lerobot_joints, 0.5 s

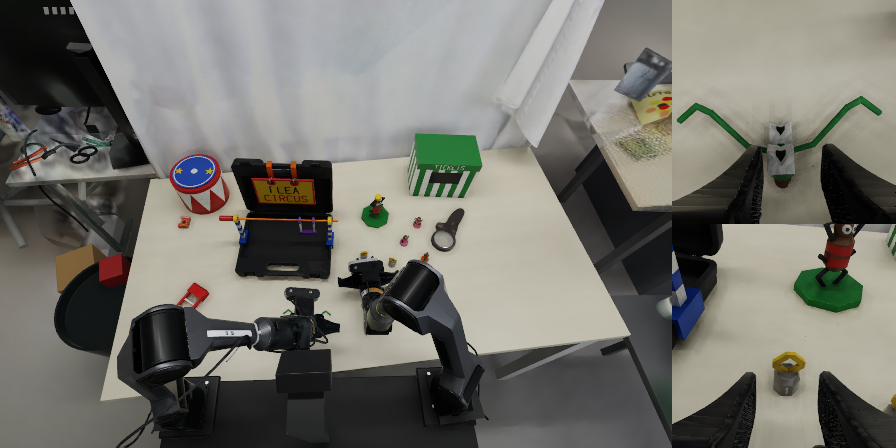R joints 46 119 -27 53 -62 -9, 334 -139 51, 90 0 -43, 4 -100 9, 35. L joints -71 102 -48 34 37 -93, 167 25 54, 36 -3 -93, -10 -100 0, 34. Camera -112 -33 950, 54 -3 -84, -5 -100 0
{"right_j1.pos": 45.9, "right_j2.pos": 118.9, "right_j3.pos": -27.5, "right_j4.pos": 52.6, "right_j5.pos": -61.8, "right_j6.pos": -8.7, "right_grip.pos": 35, "left_j1.pos": -71.2, "left_j2.pos": 101.8, "left_j3.pos": -48.4, "left_j4.pos": 34.5, "left_j5.pos": 37.0, "left_j6.pos": -93.2, "left_grip.pos": 35}

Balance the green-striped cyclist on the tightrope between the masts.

{"right_j1.pos": 45.9, "right_j2.pos": 118.9, "right_j3.pos": -27.5, "right_j4.pos": 52.6, "right_j5.pos": -61.8, "right_j6.pos": -8.7, "right_grip.pos": 36, "left_j1.pos": -70.3, "left_j2.pos": 103.6, "left_j3.pos": -47.2, "left_j4.pos": 36.6, "left_j5.pos": 34.9, "left_j6.pos": -96.0, "left_grip.pos": 35}
